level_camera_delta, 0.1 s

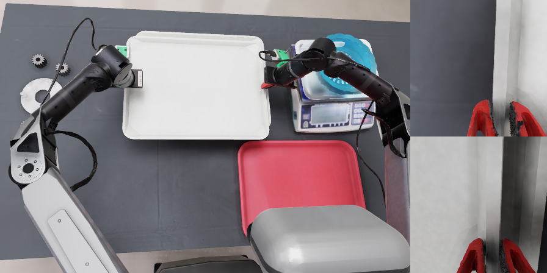R 305 847 416, -27 96 6, 96 27 3, 8. L -132 848 402, -1 96 27, 100 0 3, 10. Camera 1010, 12 95 28, 99 -13 0

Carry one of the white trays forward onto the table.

R495503489501500500492 L493502488500500500490
